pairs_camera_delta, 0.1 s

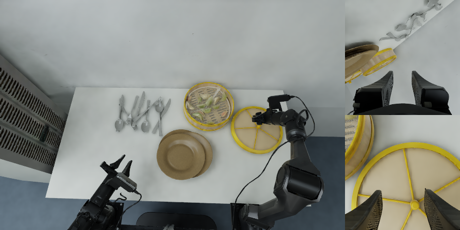R 406 6 937, -8 -5 100, 99 -14 7, 45. L -192 188 840, 38 -64 67, -70 -67 -25, 31. Camera 990, -2 -43 -90

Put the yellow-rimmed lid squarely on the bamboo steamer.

R: position x=+19 y=+16 z=+7 rotation rx=+0.9 ry=-1.7 rz=-5.1 grip=+1 | L: position x=+0 y=+0 z=+0 rotation rx=+0.1 ry=-0.1 rz=+0.1 grip=-1
